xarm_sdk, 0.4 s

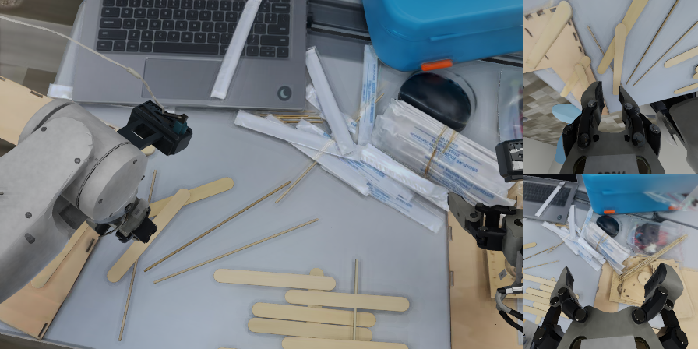R 454 -235 144, 81 13 -58, 16 -99 0, 126. L 433 193 57, 7 -3 -100, -57 -82 -2, 26. Camera 116 29 1023, 37 1 -93, 2 -100 0
right.set_servo_cartesian([453.7, -235.5, 143.9, -179.8, -54.7, 8.9])
right.set_gripper_position(850)
left.set_servo_cartesian([433.0, 192.6, 57.3, -179.1, -4.4, -34.9])
left.set_gripper_position(173)

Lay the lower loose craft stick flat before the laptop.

left.set_servo_cartesian([424.0, 189.7, 47.8, -179.5, -0.4, -36.6])
left.set_gripper_position(167)
